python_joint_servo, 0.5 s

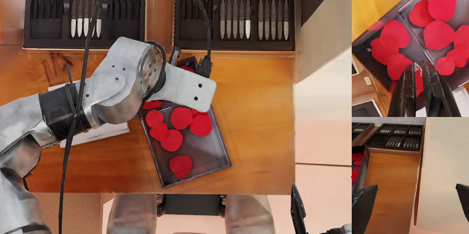R joints 64 -20 0 -30 21 -24 17, 119 -199 121, 94 15 -31, 15 -99 -2, 82. L joints -68 39 -71 -5 -3 46 -69, 263 37 61, -7 -23 -97, -96 29 0, 5. Camera 160 8 709, 10 3 -99, 2 -100 -2
right.servo_j([1.123, -0.346, -0.003, -0.526, 0.358, -0.424, 0.305])
right.gripper.move(0.082)
left.servo_j([-1.189, 0.686, -1.236, -0.091, -0.055, 0.810, -1.197])
left.gripper.move(0.005)

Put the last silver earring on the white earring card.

left.servo_j([-1.088, 0.997, -1.189, -0.218, -0.082, 0.618, -1.195])
left.gripper.move(0.000)
